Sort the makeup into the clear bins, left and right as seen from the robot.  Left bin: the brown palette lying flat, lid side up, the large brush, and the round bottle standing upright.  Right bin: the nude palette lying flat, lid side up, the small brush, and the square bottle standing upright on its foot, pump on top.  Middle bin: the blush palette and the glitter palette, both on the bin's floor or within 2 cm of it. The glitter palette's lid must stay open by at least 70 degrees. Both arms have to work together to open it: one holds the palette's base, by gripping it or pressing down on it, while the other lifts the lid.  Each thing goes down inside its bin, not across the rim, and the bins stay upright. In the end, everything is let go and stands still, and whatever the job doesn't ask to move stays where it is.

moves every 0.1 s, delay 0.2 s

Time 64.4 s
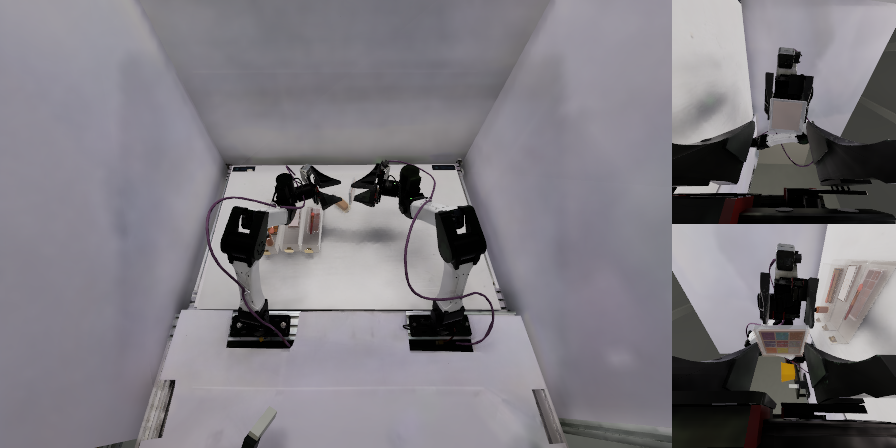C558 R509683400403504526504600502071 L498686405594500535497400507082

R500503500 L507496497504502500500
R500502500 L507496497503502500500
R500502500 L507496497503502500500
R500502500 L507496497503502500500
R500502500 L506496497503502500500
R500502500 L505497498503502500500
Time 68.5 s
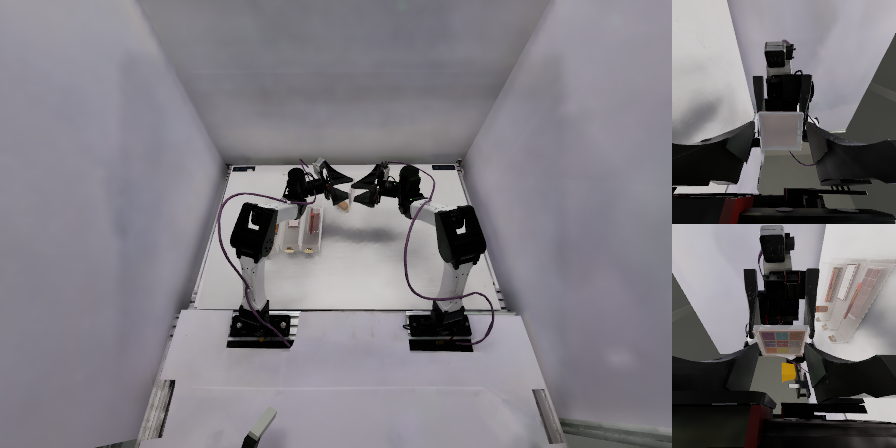C558 R509684400403504526505600501071 L509684405596497526497400499082

L499500501501500500460
L499500501501500500460
L499499501501500500460
L500500500501500500460
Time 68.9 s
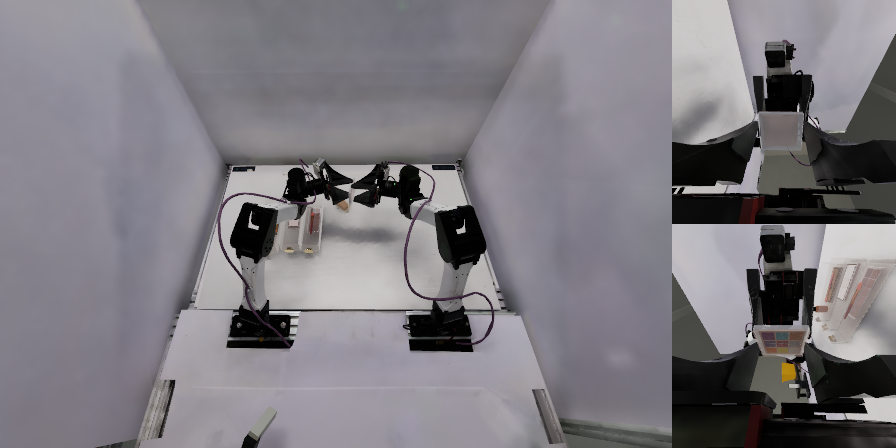C558 R509684400403504526505600501071 L509684405596497526497400500072

L500500500501500500460
L499500500501500500460
L499500500
hold
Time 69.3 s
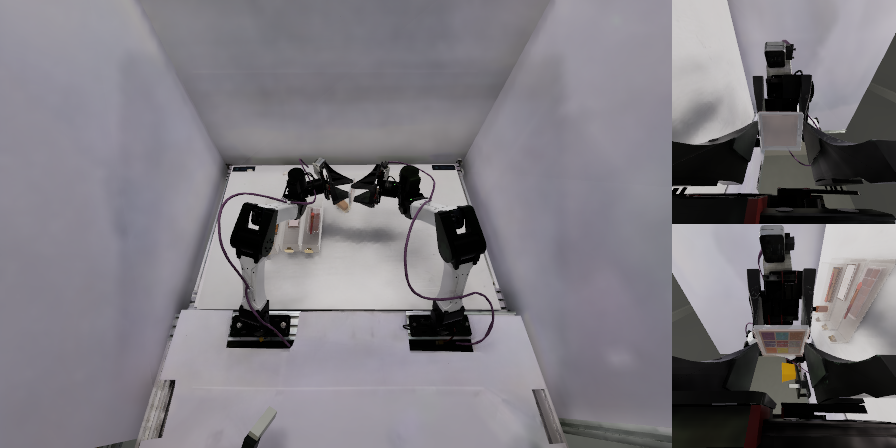C558 R509684400403504526505600501071 L509684405596497526497400500070

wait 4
R500500500500500500514
R500500500500500500512
R500500500500500500512
hold
hold
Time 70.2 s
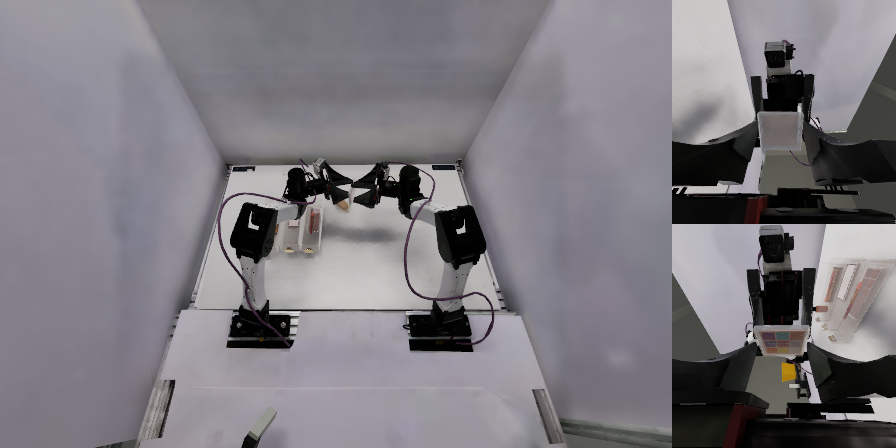C558 R509684400403504526505600501080 L509684405596497526497400498070

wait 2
R502500500
R505499501500501500500
R507499506
R509499510500503500500
R508499512
R506498513
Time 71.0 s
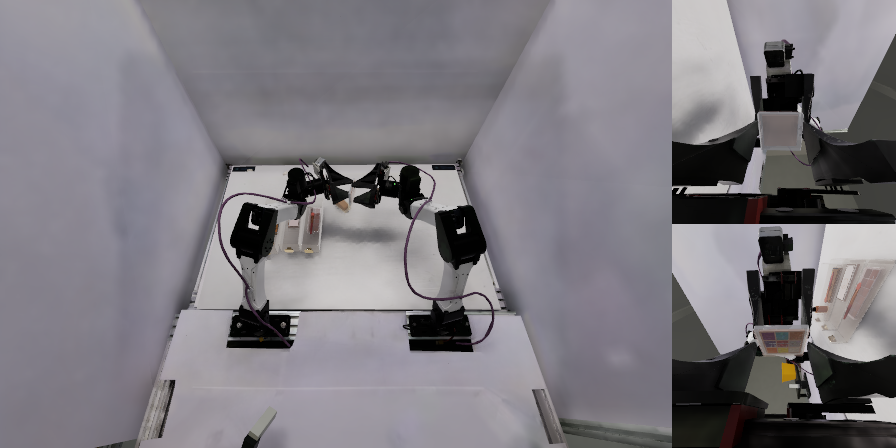C558 R509684400404504526505600501081 L509684405596496526497400498070

R502497510
R501494508
R501493506
R501493505
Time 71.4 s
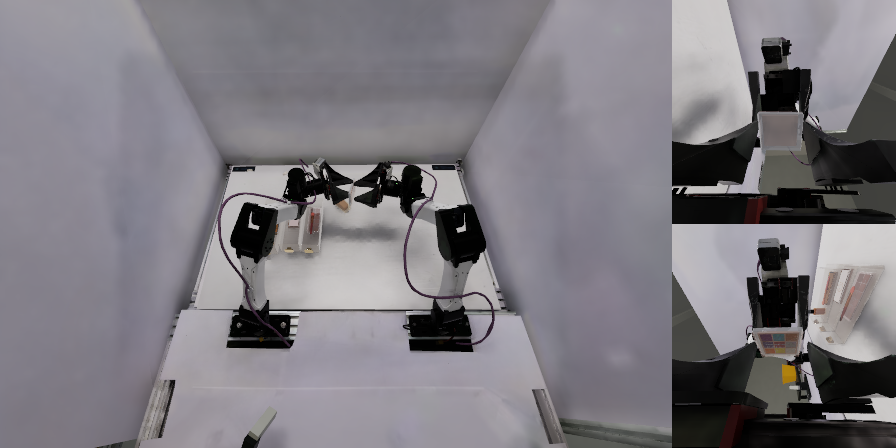C558 R511685402404505528505600499082 L509684405596496526497400499070

R501493505
R501493505
R501494505
R500496503
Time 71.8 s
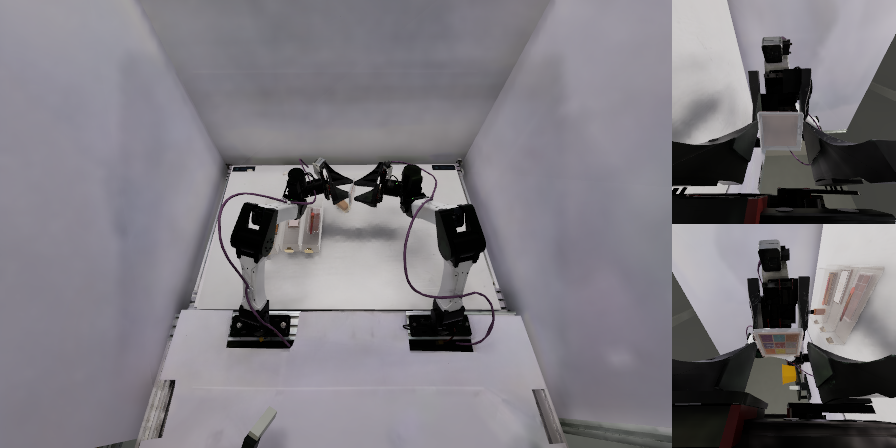C558 R511685403404505528505600500082 L509684405596496526497400499070

hold
hold
hold
hold
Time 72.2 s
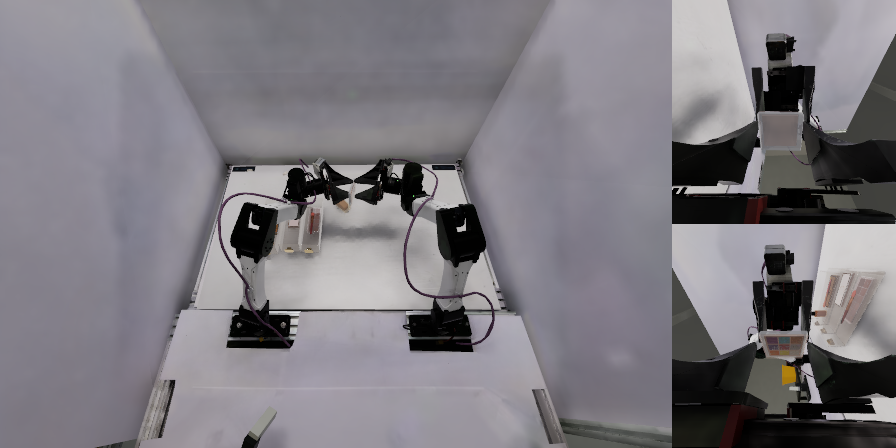C558 R511683404404504528505600501082 L509684405596496526497400499070

hold
hold
R500500499501500500460
R500500500501500500460
R500500500500500500460
